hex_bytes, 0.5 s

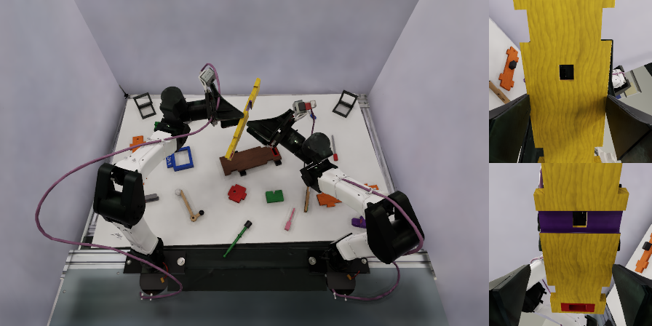R 18 621 494, -79 -29 54, 0 88 48, 93. L -18 614 526, 99 -9 11, -3 -89 -46, 84. Camera 961, -1 86 51, 100 1 0

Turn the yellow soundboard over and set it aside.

7FF80887C80080080000080D8168017F7805820888
